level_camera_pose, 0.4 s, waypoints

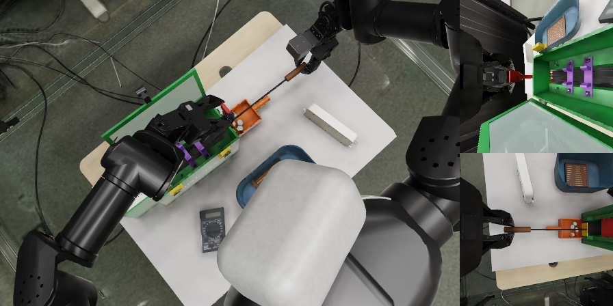R 211 1151 478, -19 97 -13, -61 -1 79, 18. L -10 985 300, 57 69 45, -61 -1 79, 32. Camera 1222, 0 98 19, 100 0 0
R553788370481597487439499579018 L498746325557569545439499579032

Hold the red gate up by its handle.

R554788369481597486439499579003 L498746325556569545438499579020
